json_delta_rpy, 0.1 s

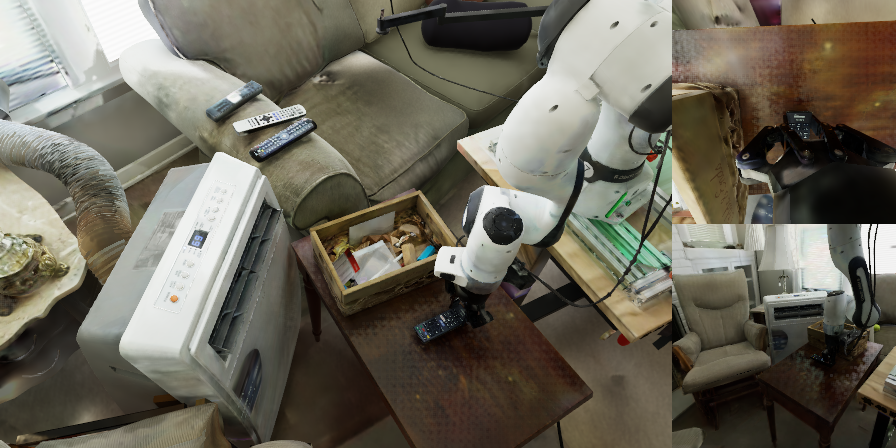R 348 78 32, 1 -1 -100, -4 100 -1, 44. Camera 806 404 1023, -25 -55 -80, -91 42 0

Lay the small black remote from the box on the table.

{"arm": {"grip": 0.04}}
